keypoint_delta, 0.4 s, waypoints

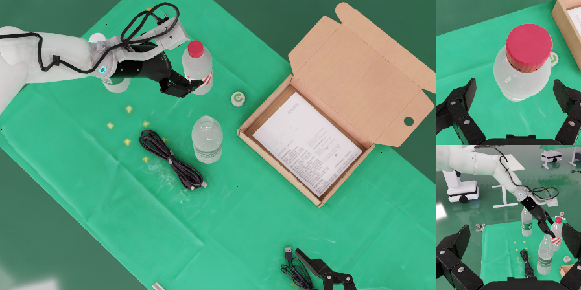R 50 686 7, -65 17 74, 76 5 65, 107. L -57 1060 444, 56 77 30, 46 1 -89, 95. Camera 1181, 0 97 24, 100 0 0

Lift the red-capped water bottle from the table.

L517506503484498536520501461
